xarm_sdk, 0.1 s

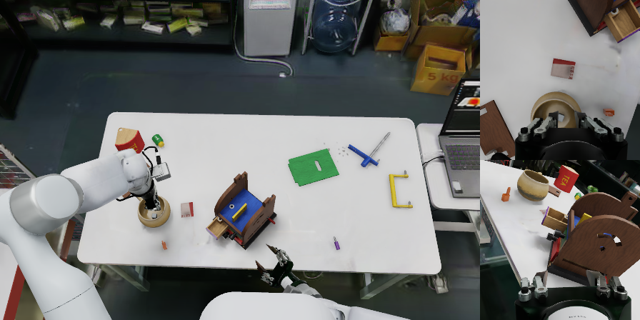R 371 -50 85, 69 52 -51, 73 -53 44, 61. L 508 286 126, 4 -6 -100, -95 -32 -2, 26. Camera 48 -13 1338, 46 3 -89, 3 -100 -2
right.set_servo_cartesian([370.5, -50.2, 84.8, 139.1, -47.4, 86.6])
right.set_gripper_position(579)
left.set_servo_cartesian([507.9, 285.8, 126.4, -178.7, -3.9, -71.5])
left.set_gripper_position(245)

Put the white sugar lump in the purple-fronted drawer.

right.set_servo_cartesian([370.4, -50.3, 84.7, 139.2, -47.3, 86.5])
right.set_gripper_position(588)
left.set_servo_cartesian([512.4, 299.4, 125.0, -179.4, -2.6, -74.0])
left.set_gripper_position(234)
